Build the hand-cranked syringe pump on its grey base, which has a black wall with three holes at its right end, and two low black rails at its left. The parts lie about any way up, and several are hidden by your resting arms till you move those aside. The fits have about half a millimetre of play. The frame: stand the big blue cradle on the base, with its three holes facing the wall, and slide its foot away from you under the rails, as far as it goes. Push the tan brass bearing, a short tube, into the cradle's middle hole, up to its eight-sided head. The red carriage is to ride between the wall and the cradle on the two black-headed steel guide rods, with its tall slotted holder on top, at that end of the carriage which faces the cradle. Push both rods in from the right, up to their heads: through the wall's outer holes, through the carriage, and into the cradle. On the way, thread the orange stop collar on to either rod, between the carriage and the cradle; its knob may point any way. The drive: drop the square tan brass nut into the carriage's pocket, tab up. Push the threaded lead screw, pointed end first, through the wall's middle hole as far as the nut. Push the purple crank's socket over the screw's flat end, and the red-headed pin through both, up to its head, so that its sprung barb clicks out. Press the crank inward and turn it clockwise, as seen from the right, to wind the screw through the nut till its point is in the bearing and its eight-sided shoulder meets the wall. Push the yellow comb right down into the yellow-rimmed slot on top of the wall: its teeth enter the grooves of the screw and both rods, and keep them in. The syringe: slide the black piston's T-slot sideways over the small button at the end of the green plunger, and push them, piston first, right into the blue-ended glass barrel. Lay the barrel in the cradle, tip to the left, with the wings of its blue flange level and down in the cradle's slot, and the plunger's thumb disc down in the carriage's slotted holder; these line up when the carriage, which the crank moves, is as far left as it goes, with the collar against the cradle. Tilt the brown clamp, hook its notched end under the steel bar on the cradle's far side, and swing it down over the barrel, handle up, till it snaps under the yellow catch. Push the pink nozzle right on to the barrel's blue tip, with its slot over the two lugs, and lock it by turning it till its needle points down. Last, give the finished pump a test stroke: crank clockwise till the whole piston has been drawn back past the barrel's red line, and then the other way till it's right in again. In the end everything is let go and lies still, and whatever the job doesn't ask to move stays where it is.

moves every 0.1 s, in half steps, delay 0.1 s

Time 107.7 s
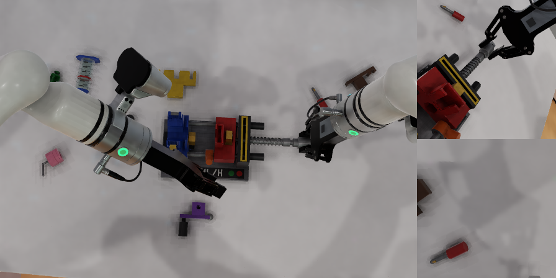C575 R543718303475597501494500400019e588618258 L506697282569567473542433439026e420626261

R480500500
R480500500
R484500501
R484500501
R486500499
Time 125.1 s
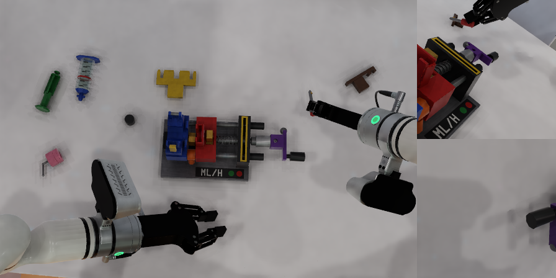C575 R546712317458579544422444526011e604629235 L507718270584553513540455420026e414648219

R474476476454554548490
R474476474451552544490
R472474474451554544490
R470474476449552540490e494510498
R472474476447550540490e492510501
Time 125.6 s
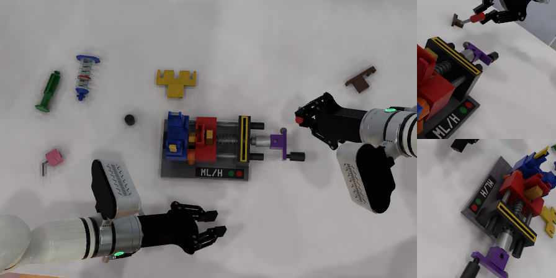C575 R539705311446577534475447581011e604630235 L507718270584553513540455420026e414648219

R470474474445550539490
R470472476443550537490
R470478480444546533490
R472486480444544531490
R481512486467526519490
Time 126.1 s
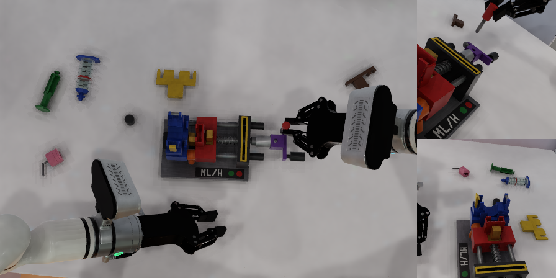C575 R532700304434572522529496596011e603631236 L507718270584553513540455420026e414648219

R492532495490508505490
R496526498
R498508500
hold
hold
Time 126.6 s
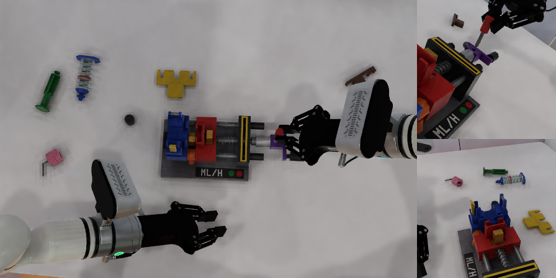C575 R531704304433571521532501595011e601633236 L507718270584553513540455420026e414648219

R500506502502500502490
R500512502502500504490
R498510500
R496508500
R498510500
R498508500
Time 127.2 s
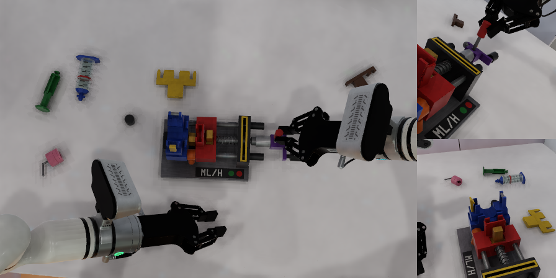C575 R532706304432570522532501595011e600634236 L507718270584553513540455420026e414648219

R498508500
R498512502
R498508502
R498508500
R498512500
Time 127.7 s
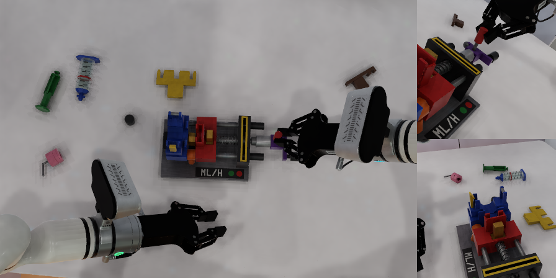C575 R531709304432570522532501595011e598635236 L507718270584553513540455420026e414648219

R498510502
R498510502
R498510502
R498508500
R498508502
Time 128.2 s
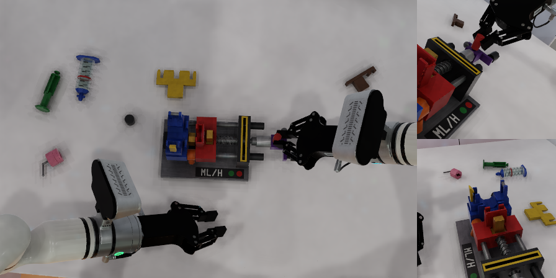C575 R531712304432570522532501595011e597636236 L507718270584553513540455420026e414648219

R498510502
R496506502
R498504500
R500500500
hold
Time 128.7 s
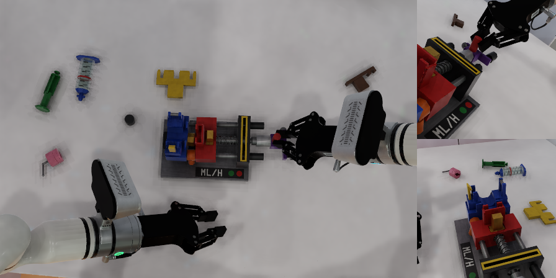C575 R531713304432570522532501595011e596636236 L507718270584553513540455420026e414648219

hold
hold
R500500500500500500514
R500500500500500500508
R500500500500500500506
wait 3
R500478500
R500456500
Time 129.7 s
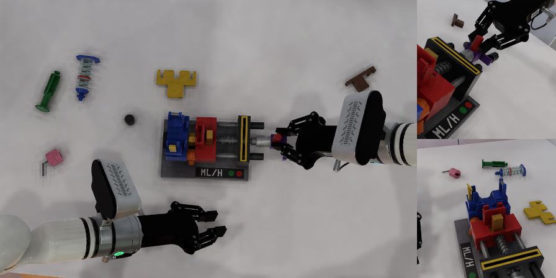C575 R531711304432570522532502595019e598634237 L507718270584553513540455420026e414648219

R516446495501494486500
R531448485498488470500
R545468482496474448500
R554492477492464430500
R547520482491466441500
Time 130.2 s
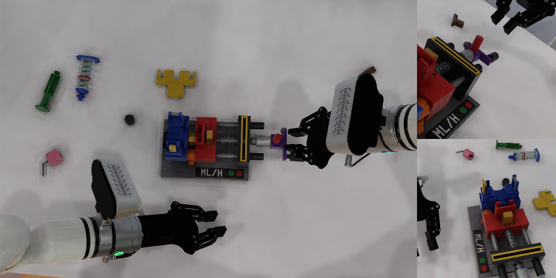C575 R538703299456590509518499598019e601624244 L507718270584553513540455420026e414648219

R535540489492474456500
R513554491494488476509
R488548497500494494509
R490530499500498500506
R496510498
